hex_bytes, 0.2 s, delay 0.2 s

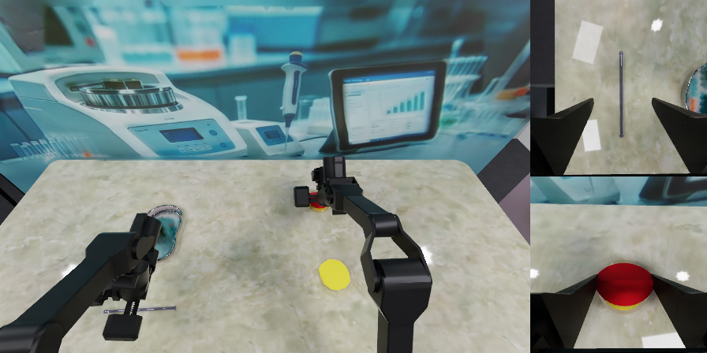R 176 668 555, -4 77 64, 100 1 6, 75. L -296 645 220, -29 96 -2, -5 1 100, 86. Camera 701, 0 72 69, 100 0 0

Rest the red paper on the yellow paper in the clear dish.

7F98008008007F4800002800800800800800800000
